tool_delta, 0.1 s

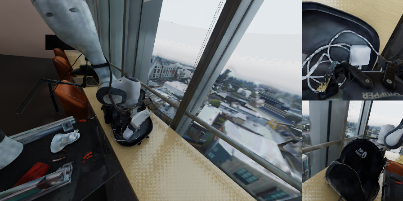R -61 458 357, -1 100 -3, -48 -3 -88, 78. Camera 522, 11 49 87, 98 -21 0

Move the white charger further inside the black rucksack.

R502492510503499502499
